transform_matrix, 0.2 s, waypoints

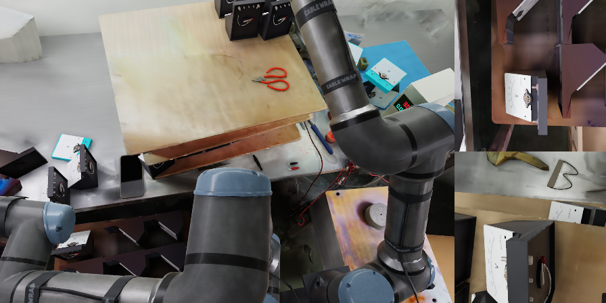R 801 -108 411, 24 6 -97, -94 -22 -25, 88. L 300 648 142, 4 0 -100, -100 0 -4, 87. Camera 53 278 1027, 43 -16 -89, -19 -98 9
right matrix: 0.228 -0.944 0.240 0.801 -0.974 -0.221 0.057 -0.108 -0.001 -0.247 -0.969 0.411; gripper: 0.088
left matrix: -0.002 -0.999 0.041 0.300 -1.000 0.002 0.004 0.648 -0.004 -0.041 -0.999 0.142; gripper: 0.087

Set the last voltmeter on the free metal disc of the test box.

right matrix: 0.227 -0.947 0.227 0.806 -0.974 -0.219 0.057 -0.110 -0.004 -0.234 -0.972 0.402
left matrix: -0.002 -0.999 0.041 0.300 -1.000 0.002 0.003 0.648 -0.003 -0.041 -0.999 0.142; gripper: 0.088
